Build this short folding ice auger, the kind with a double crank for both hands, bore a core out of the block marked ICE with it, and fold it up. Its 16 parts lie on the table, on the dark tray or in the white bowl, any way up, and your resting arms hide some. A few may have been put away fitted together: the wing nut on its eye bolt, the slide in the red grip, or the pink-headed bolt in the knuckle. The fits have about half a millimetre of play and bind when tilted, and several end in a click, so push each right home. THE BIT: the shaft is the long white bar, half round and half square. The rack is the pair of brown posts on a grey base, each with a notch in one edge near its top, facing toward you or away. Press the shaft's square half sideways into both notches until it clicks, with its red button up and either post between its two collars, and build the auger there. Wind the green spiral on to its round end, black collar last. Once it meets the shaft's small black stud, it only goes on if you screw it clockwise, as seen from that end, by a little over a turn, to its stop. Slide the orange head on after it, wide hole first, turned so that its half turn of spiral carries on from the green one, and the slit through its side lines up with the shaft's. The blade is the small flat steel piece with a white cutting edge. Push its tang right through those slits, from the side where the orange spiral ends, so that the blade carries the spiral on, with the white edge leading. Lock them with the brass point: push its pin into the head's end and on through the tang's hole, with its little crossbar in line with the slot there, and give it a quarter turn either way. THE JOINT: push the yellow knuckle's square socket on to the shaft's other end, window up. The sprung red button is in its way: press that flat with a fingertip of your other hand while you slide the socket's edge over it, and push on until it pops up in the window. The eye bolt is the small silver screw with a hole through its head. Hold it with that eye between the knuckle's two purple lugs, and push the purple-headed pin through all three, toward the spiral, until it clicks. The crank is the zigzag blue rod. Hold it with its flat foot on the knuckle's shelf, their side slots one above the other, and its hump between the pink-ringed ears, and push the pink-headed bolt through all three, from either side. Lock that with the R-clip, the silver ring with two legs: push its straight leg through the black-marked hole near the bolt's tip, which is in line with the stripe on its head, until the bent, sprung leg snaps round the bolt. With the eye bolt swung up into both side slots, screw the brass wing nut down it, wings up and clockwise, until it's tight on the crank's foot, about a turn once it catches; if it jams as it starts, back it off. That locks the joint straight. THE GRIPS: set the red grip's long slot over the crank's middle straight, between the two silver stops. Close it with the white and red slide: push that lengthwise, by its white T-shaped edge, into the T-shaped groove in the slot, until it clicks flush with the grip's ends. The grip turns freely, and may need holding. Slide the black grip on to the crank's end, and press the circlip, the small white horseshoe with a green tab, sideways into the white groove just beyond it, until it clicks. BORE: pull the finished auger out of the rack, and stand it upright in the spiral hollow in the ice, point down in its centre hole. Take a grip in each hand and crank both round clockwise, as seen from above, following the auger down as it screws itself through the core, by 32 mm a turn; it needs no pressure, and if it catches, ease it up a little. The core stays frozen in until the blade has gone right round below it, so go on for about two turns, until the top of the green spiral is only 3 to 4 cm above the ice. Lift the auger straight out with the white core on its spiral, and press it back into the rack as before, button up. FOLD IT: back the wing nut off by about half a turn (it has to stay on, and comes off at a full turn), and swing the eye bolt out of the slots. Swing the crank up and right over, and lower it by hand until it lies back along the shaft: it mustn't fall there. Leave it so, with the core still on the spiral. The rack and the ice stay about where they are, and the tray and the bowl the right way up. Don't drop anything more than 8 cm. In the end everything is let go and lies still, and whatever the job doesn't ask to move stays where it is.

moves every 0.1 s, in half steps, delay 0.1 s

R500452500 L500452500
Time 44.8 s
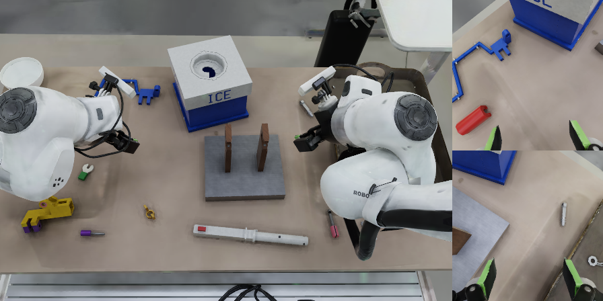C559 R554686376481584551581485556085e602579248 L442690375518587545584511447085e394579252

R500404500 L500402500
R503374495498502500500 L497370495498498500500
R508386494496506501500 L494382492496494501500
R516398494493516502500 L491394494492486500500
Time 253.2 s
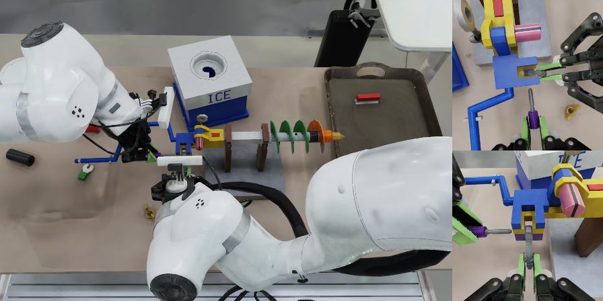C559 R481693352498556583600500502012e578587280 L463685357533594495501494400013e395579260

hold
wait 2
L504500501
L508500502
L510500502
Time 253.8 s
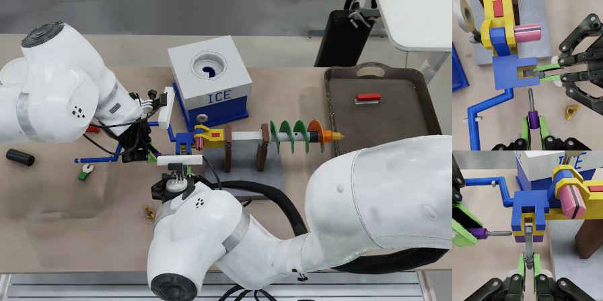C559 R481693352498555583600500502012e578587280 L464685357533594495501494400013e396579260

L510500502
L508498500
L508498500
L506500499
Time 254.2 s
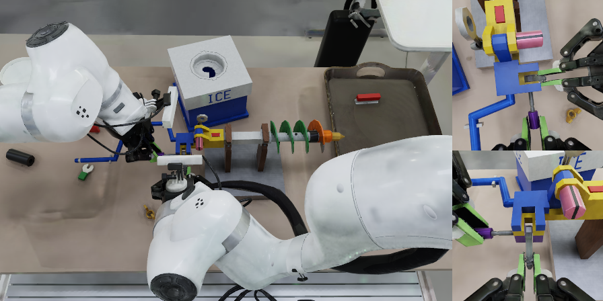C559 R481693352498555583600500502012e577587280 L465685357533594495501494400013e396579261

hold
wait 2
L504500499
L508500500
L510500500
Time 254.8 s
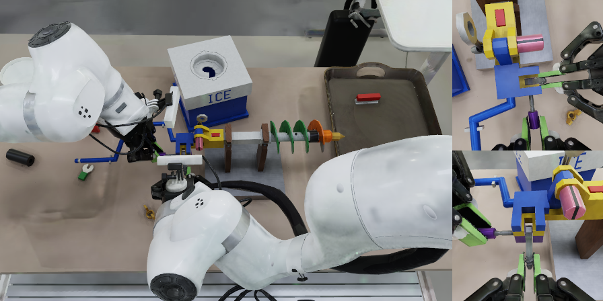C559 R481693352498555583600500502012e577587280 L466685357533594495501494400013e396579261

L510500500
L510500500
L510500500
L508500500
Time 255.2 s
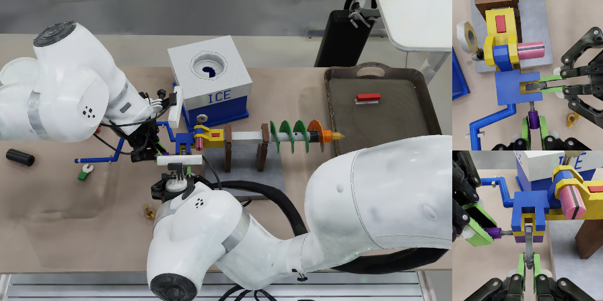C559 R481693352498555583600500502012e577587280 L468685357533594495501494400013e397579262

L504500501
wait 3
L504500499
L508500500
L512500501
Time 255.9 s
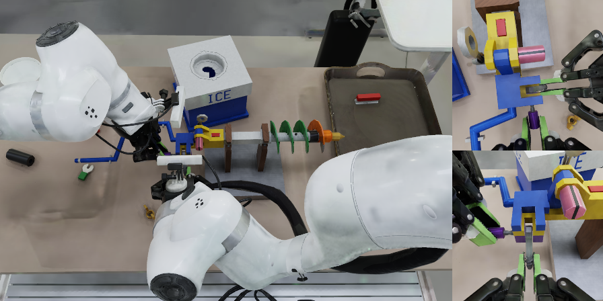C559 R481693352498555583600500502012e577587280 L469685357533594495501494400013e397579262

L512500501
L512500501
L510500500
L512500501
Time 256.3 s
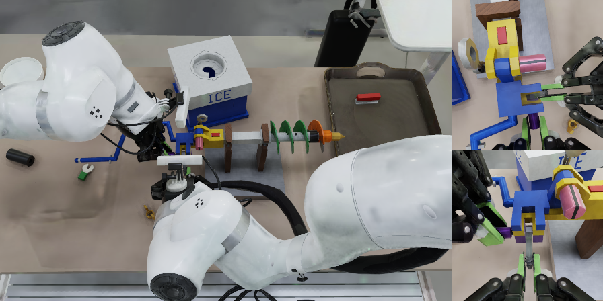C559 R481693352498555583600500502012e577587280 L471685357533594495501494400013e398579263

L510500500
L506500499
L504500499
L504500499
L504500499
L504500501
L504500501
L504500501
L504500501
L504500501
L504500501
L504500501
L504500501
L504500501
L504500499502500500514
